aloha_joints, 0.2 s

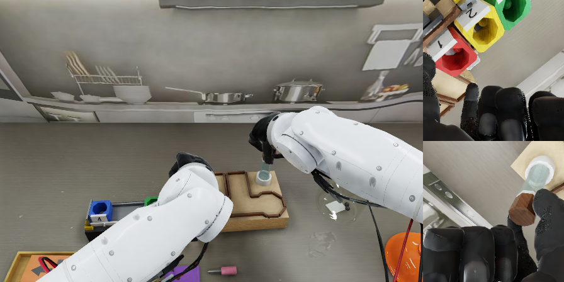R joints -27 -56 11 -75 -48 7 30, 607 -142 147, -5 0 -100, -99 -10 5, 20, tips -18 -132 176, -19 -170 174, -13 -137 112, 2 -131 102, 13 -132 90. L joints 60 -81 -38 -86 101 21 -63, 510 30 107, 1 0 -100, 99 10 1, 56, tips -14 120 186, -14 191 185, 2 139 117, 13 138 107, 27 128 86. Camera 73 -8 682, 73 0 -68, 1 -100 1
[1.046, -1.407, -0.668, -1.507, 1.757, 0.360, -1.096, 0.60, -0.014, 0.120, 0.186, -0.014, 0.191, 0.185, 0.002, 0.139, 0.117, 0.013, 0.138, 0.107, 0.027, 0.128, 0.086, -0.476, -0.977, 0.196, -1.303, -0.834, 0.129, 0.532, 0.21, -0.018, -0.132, 0.176, -0.019, -0.170, 0.174, -0.013, -0.137, 0.112, 0.002, -0.131, 0.102, 0.013, -0.132, 0.090]

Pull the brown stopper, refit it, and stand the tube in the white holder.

[1.046, -1.407, -0.668, -1.507, 1.757, 0.360, -1.096, 0.64, -0.014, 0.120, 0.186, -0.014, 0.191, 0.185, 0.002, 0.139, 0.117, 0.013, 0.138, 0.107, 0.027, 0.128, 0.086, -0.485, -0.984, 0.192, -1.290, -0.838, 0.133, 0.520, 0.00, -0.018, -0.132, 0.176, -0.019, -0.171, 0.174, -0.013, -0.137, 0.112, 0.002, -0.131, 0.102, 0.013, -0.132, 0.090]
